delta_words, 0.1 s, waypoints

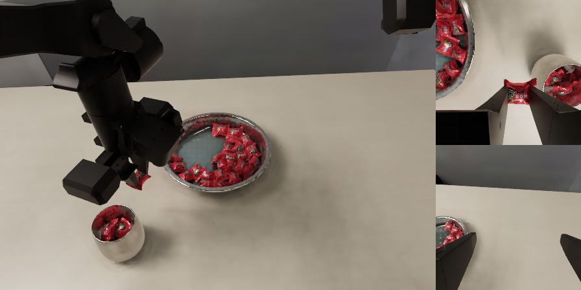R 262 155 381, -8 63 77, 99 1 10, 86. L -136 353 292, 4 100 0, -38 1 -92, 18. Camera 464, -2 70 71, 100 3 0

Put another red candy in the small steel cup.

R right 0 tipaway 0 L left 18 up 1 near 42 cw 10 tipleft 2 close 5
